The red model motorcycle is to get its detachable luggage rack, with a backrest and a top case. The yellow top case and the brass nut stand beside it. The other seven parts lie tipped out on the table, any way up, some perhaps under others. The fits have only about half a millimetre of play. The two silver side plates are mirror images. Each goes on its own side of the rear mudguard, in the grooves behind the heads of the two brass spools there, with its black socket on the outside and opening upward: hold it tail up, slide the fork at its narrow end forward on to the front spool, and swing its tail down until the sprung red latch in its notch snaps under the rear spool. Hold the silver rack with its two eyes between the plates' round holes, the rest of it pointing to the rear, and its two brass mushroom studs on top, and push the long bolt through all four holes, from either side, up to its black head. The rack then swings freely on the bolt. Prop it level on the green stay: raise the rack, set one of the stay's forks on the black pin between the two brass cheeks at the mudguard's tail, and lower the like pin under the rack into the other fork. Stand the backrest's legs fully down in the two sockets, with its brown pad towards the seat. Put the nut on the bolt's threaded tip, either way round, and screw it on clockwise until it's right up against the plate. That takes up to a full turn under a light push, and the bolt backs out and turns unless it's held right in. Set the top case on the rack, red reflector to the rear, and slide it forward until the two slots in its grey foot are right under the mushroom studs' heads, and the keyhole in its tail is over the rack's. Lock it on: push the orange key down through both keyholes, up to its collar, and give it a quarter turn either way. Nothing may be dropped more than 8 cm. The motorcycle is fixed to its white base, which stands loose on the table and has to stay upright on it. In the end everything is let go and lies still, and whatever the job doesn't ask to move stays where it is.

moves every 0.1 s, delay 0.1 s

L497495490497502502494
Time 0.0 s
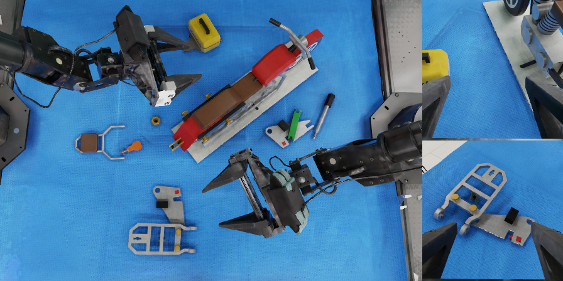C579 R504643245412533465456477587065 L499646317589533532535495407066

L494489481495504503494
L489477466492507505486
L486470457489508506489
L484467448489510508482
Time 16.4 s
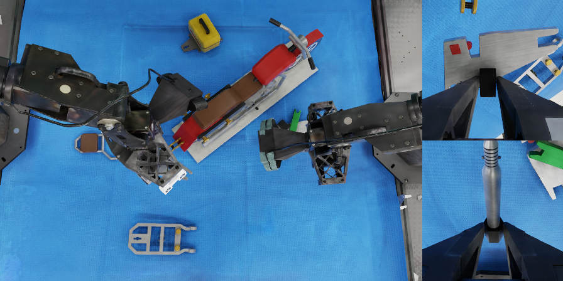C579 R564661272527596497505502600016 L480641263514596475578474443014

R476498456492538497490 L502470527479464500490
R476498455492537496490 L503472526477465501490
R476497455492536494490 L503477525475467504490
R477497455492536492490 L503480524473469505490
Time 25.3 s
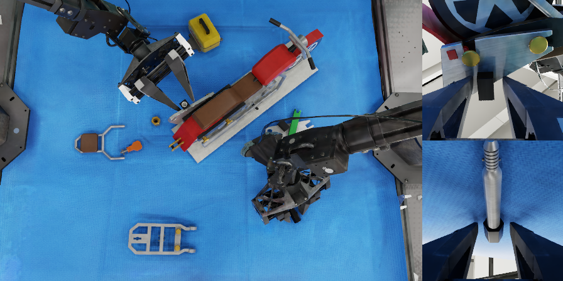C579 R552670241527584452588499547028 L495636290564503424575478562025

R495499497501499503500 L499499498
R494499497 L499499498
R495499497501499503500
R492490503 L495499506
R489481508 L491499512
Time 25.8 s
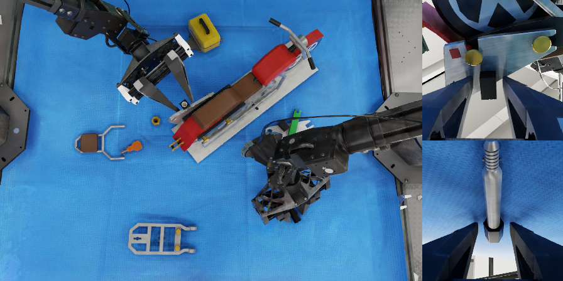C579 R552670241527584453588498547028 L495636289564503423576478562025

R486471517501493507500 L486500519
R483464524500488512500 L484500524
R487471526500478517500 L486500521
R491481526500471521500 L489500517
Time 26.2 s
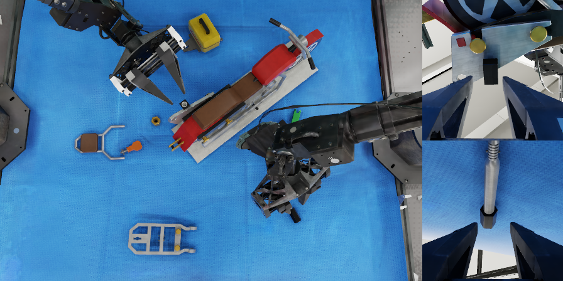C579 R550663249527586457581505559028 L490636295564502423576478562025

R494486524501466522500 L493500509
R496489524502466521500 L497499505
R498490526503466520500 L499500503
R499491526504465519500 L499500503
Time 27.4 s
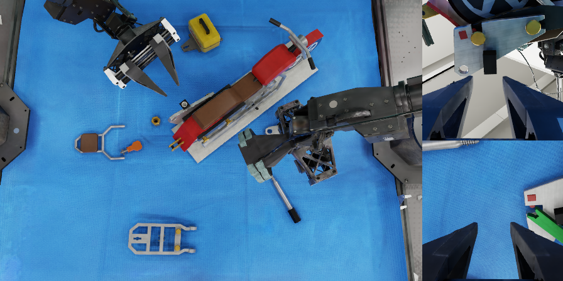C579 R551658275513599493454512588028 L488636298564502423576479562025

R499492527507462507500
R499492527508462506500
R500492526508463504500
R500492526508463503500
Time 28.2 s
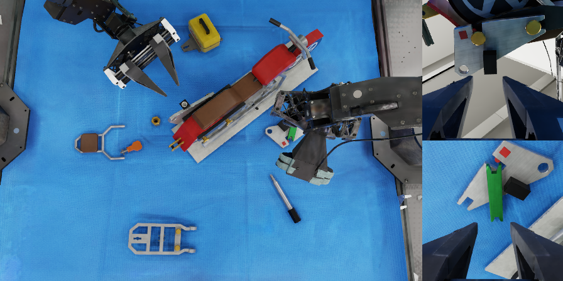C579 R552656290506599514405501530028 L488636298564502423576479562025

R496495502501498502500
R496496501
R496496501
R496496500
R496496500
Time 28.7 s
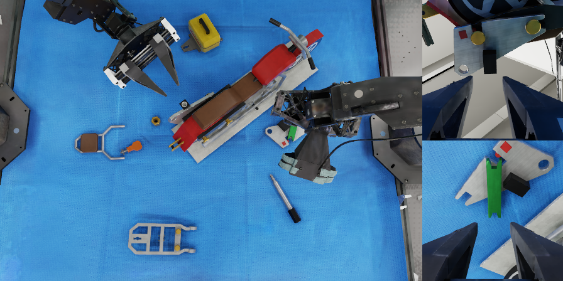C579 R552656291505599515404500529028 L488636298564502423576478562025

R497497500
R497497500
R497498500
R498499500
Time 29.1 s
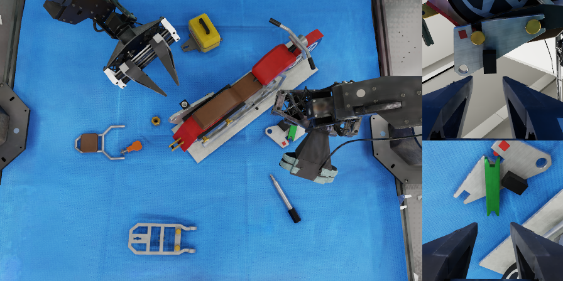C579 R552655291504599515404499529028 L488636298564503423575478562025

R498499500
R498499499
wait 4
R499500498500489501500
R497500497501479501500
R497500495502469501500
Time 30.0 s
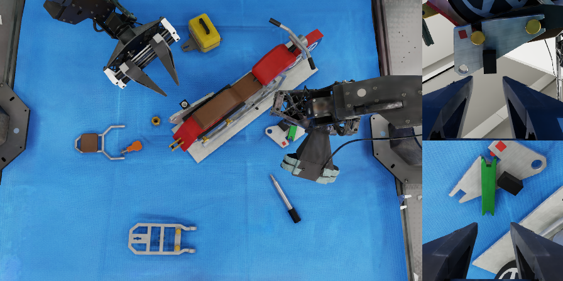C579 R550654291500599516402497518028 L488636298564503423575478562025

R500502494504464500500
R501503493504463500500
R501504494505463500500
R501505494506463499500
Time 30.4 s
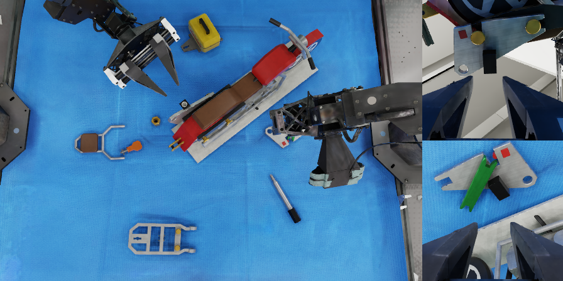C579 R548654289490598518404495472028 L488636298564503423576478562025

R501506495506463499500
R499517498506469499500
R498527502505476499500
R500531503503487498500
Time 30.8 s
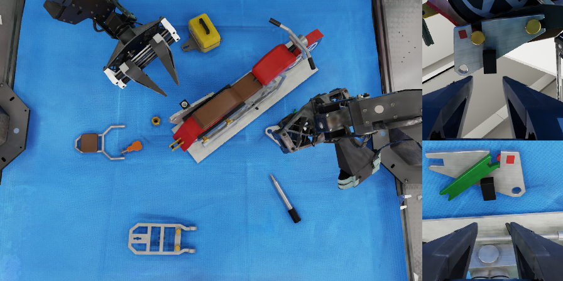C579 R545657287481596519422497438028 L488636298564503423576478562025

R503529503501494497500
R506519503500499497500
R507512503
R508508503
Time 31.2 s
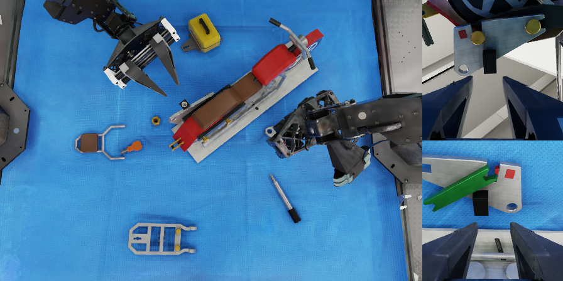C579 R544662288480596519425497433028 L488636298564503423576478562025

R508507502
R508507502
R508507502
R507505502
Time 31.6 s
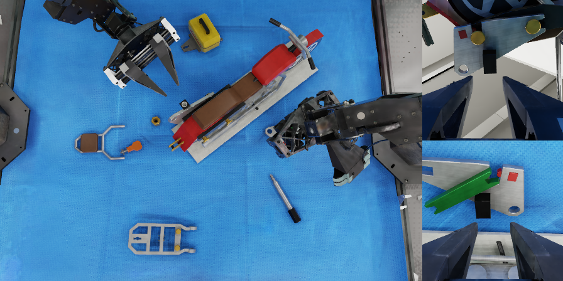C579 R545663288481596519425499434028 L488636298564503423576478562025

R504502502
R502501501
hold
hold
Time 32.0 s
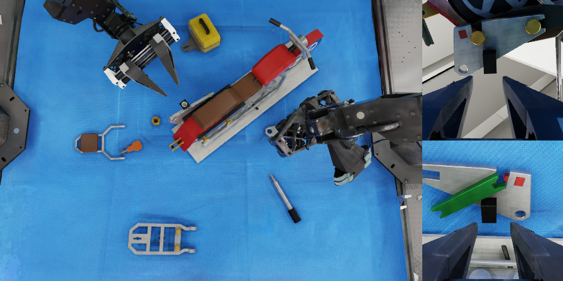C579 R546664288482597519425499434028 L488636298564503423576478562025

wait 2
R503497500499510500500
R505494499498520500500
R506490499497530500500
R504485499496535501500
R502483498496536502500
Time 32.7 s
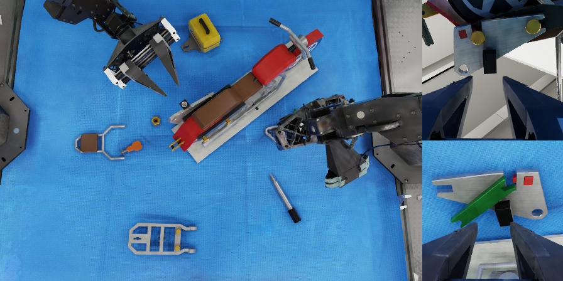C579 R550663290492597521407500463028 L488636298564503423576478562025

R501483498496537502500
R501483499497537501500
R501483500498537500500
R499485500499530501500
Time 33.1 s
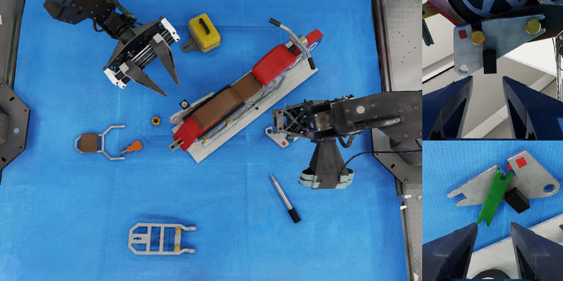C579 R553659290503598520400501509028 L488636298564503423576478562025

R498487499499524501500
R496490499499513502500
R494492499499506502500
R493494499499502503500
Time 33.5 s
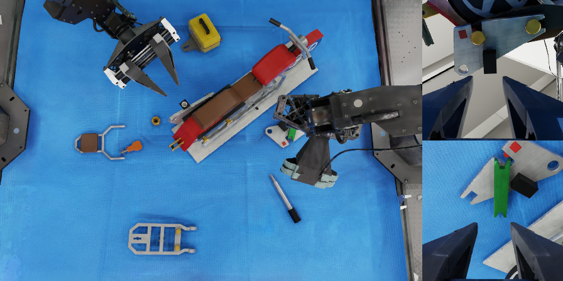C579 R554657290508598519404502528028 L488636298564503423576478562025

R492494499499501503500
R492494499500501503500
R492494498500500503500
R495496499
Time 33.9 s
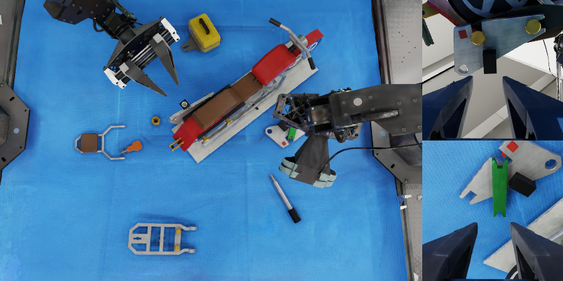C579 R553656290507598518404501530028 L488636298564503423576478562025

R497497499
R498498500
hold
hold
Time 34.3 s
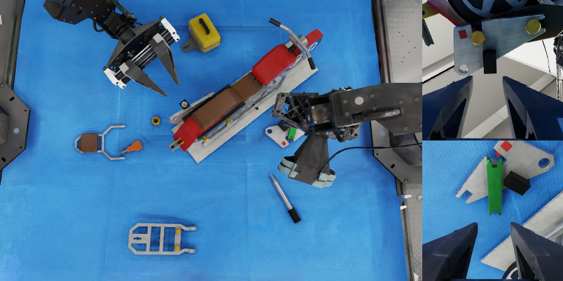C579 R552655290506598518404500529028 L488636298564503423576478562025

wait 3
R503511501499499499500
R505520502498499498500
R507524503498499497500
R509523504499500496500
R508521503500500497500
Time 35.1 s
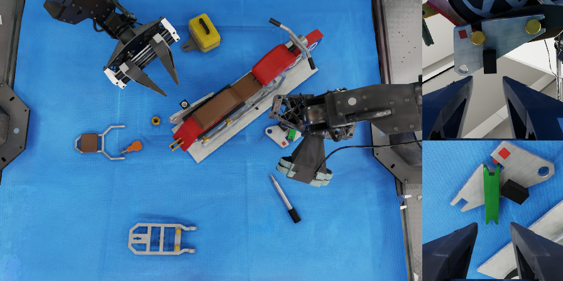C579 R552660291505598517404500528028 L488636298564503423576478562025

R508519503
R508517503
R508515504
R508511503
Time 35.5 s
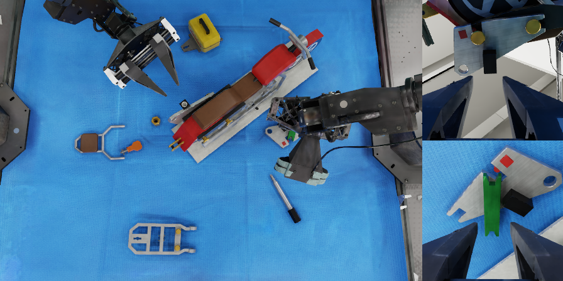C579 R552665292505598517404500527028 L488636298564503423576478562025

R507511502500501498500
R504511502500501499500
R503511502500502500500
R504509502
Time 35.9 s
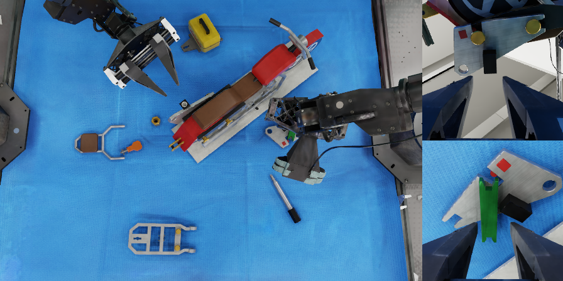C579 R551667292504598517404499528028 L488636298564503423576478562025

R506507502
R508506501
R508506501
R508506501
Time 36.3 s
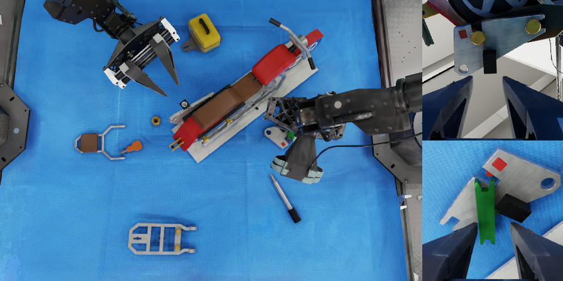C579 R551667292503598517404498528028 L488636298564503423576478562025

R508505501
R506503501
R503502500
R502501500
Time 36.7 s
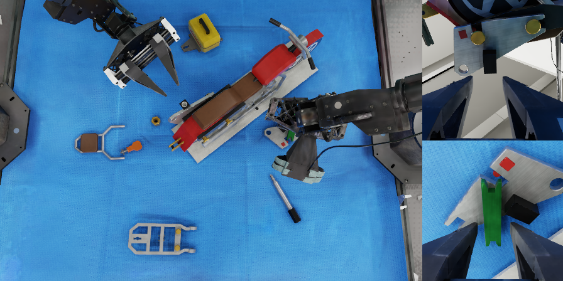C579 R552668292505598517404500529028 L488636298564503423576478562025

hold
hold
hold
hold
R500500500500499500471
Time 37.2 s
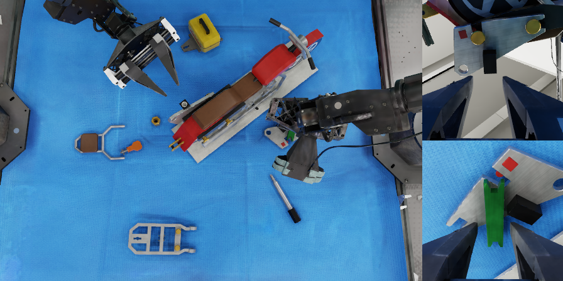C579 R553669292505598517404500529028 L488636298564503423576478562025

R499500500500499500471
R499500500500500500484
R500500500500500500486
R500500500500500500486
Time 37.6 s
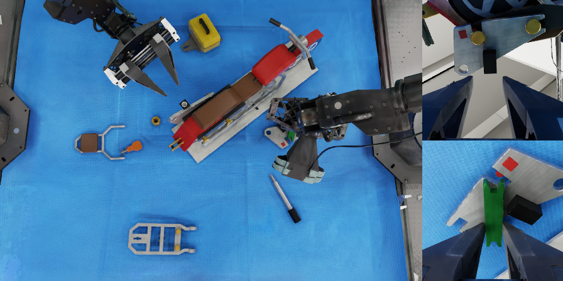C579 R553669292505598517404500529014 L488636298564503423576478562025

R499500500500500500486
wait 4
R500489500
R500478500
R493467488500502501490
R485461476499505501490
R478473456499510501490
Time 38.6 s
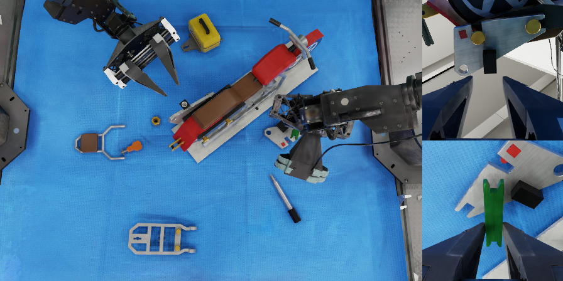C579 R553661290508598517405502532014 L488636298564503423576478562025

R473487443499513500490
R471498435500516500490
R471501434500517500490
R471501434500519501490
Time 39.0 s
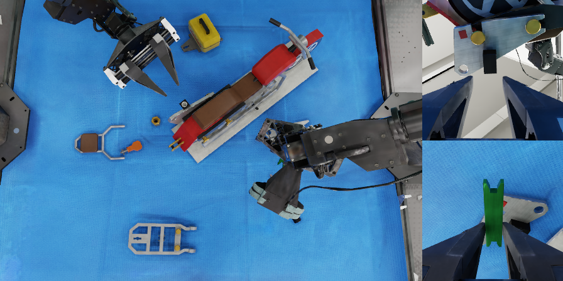C579 R544659271513598515415503552014 L488636298564503423576478562025

R471501434500521502490
R471500434500522503490
R471500433500523503490
R473501436499522503490
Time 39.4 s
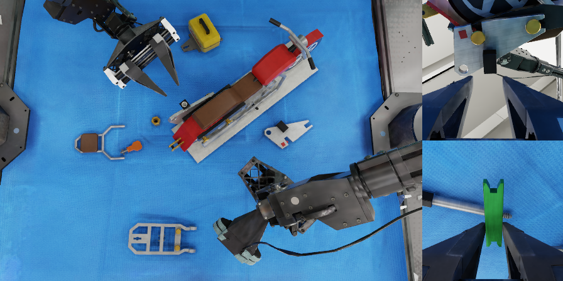C579 R535662250516598513434501575014 L488636298564503423576478562025

R475502440499521503490
R483509458499514502490
R490516473499507502490
R493515485499503503490
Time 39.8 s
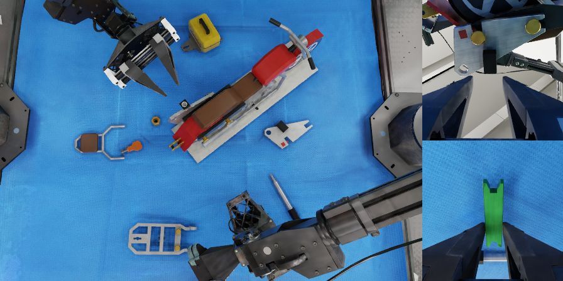C579 R530667237519598511450500587014 L488636298564503423576478562025

R492511489498501504490
R493503490498499504490
R494499491498499503490
R496499492
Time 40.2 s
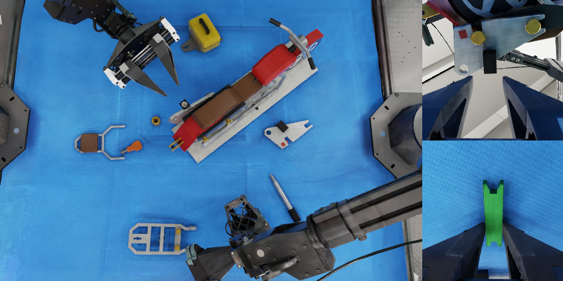C579 R529670236517598510452500588015 L488636298564503423576478562025

R496499492
R496499492
R496499492
R496499492
R497500493
R497499492499499502515 L497499498509505493500
R497499492499499502515 L494500496517509487500
R496499493499499502512 L492497495524513480500
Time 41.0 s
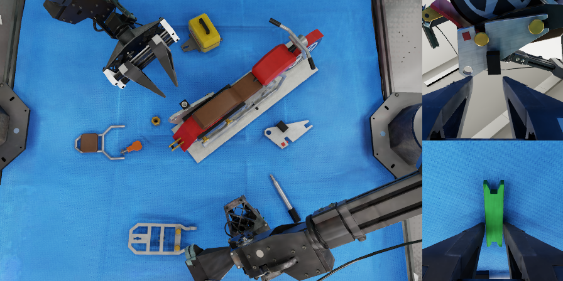C579 R529670235517598510452500587026 L487637297560505420577468556025

R496499496 L491496494527516477500
R495488495 L490496493528518475500
R494478493 L490496492528520475500
R494466499497492501500 L490496492527521475500
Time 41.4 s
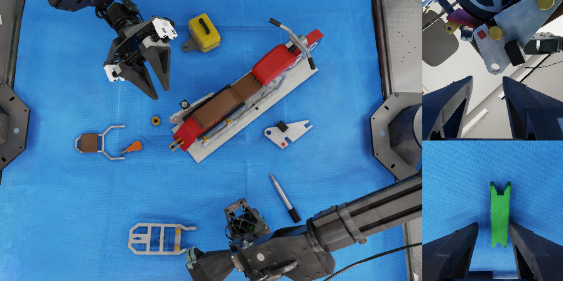C579 R529669234518598510451500587027 L482636295547518414570433524025

R496459505495486500500 L491496491526523475500
R501464515491476500500 L491497491525524475500
R505474522488470499500 L491497492524525475500
R512484529488466498500 L491496493523526475500
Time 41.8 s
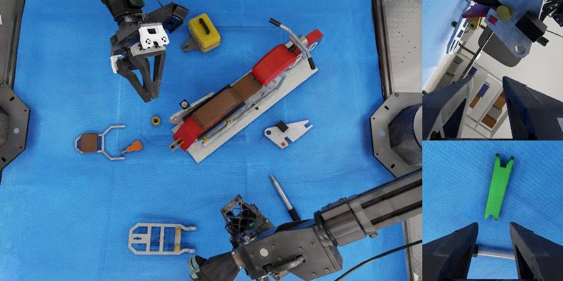C579 R531662239520598508429509570027 L477637292530534411548414483025

R514487530487466498500 L491496494523527475500
R515488531487466498500 L492497494522528475500
R516489531486466499500 L492496494520529475500
R517490532485467500500 L492496494519531476500
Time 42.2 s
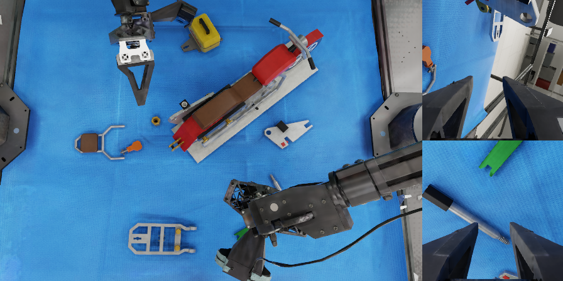C579 R536661250524597503407522530027 L472637290513550414510413451025

R517491532485467501500 L493496494518532477500
R517492533485468503500 L494496495517533478500
R517492533485468504500 L493496495516534479500
R518493534485469505500 L494496495515535480500
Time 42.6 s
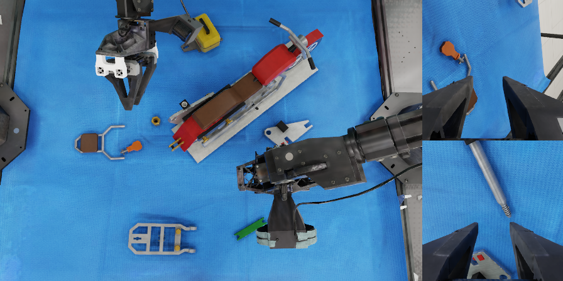C579 R542660262524597495404523483027 L468637289495566425466428439025

R518493534485470506500 L494496495514535480500
R518495534486472507500 L494495495513536482500
R517495535486473509500 L495495496512537483500
R509502534489477509500 L495496496511538484500
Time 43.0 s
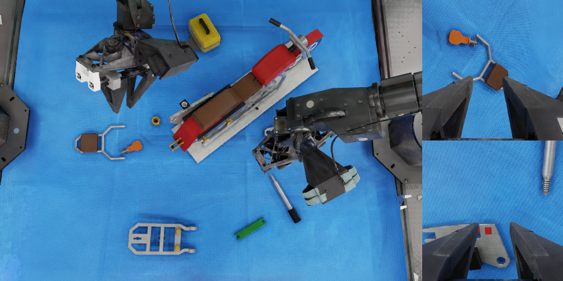C579 R548659272521597487415512449027 L464637288482577439433445450025

R500508533491481509500 L494496495510539486500
R497514523495490505500 L494497494509540488500
R499518514498497501500 L494498493508540489500
R500512504 L495499494507541491500
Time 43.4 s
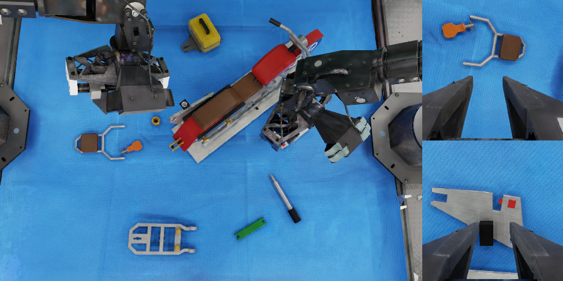C579 R548663284516597482427499432027 L460637287469587462408463490025

R501505500 L495500494507541492500
R501501498 L496501494505541494500
R502500498 L496502494504541495500
R502500498 L497505494503541496500
